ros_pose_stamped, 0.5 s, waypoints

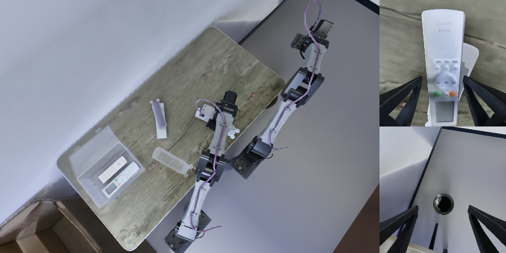R 175 -852 117, 18 -62 -76, -96 -27 -1, 88. L 256 -239 21, 22 2 -97, 30 -95 5, 75. Camera 137 68 990, 18 -19 -96, -72 -69 0
right_pose: {position: {x: 0.1755, y: -0.8519, z: 0.1169}, orientation: {x: 0.746, y: -0.570, z: 0.276, w: 0.206}}
right_gripper: {position: 0.0878}
left_pose: {position: {x: 0.2564, y: -0.2386, z: 0.0211}, orientation: {x: 0.982, y: 0.152, z: 0.113, w: 0.009}}
left_gripper: {position: 0.0753}

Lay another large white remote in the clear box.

right_pose: {position: {x: 0.1754, y: -0.8518, z: 0.1170}, orientation: {x: 0.746, y: -0.570, z: 0.276, w: 0.206}}
right_gripper: {position: 0.0876}
left_pose: {position: {x: 0.2563, y: -0.2385, z: 0.0227}, orientation: {x: 0.982, y: 0.152, z: 0.113, w: 0.009}}
left_gripper: {position: 0.0649}
